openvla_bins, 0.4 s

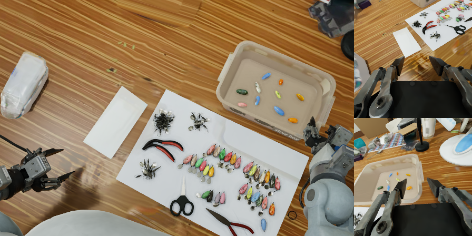R 392 16 1107, 22 -55 81, 89 45 6, 56. L -292 115 1078, 57 -21 79, 51 85 -15, 64. Camera 1196, 0 -27 -96

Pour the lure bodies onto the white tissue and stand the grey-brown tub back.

128 128 128 128 128 128 137 93 117 128 129 133 104 164
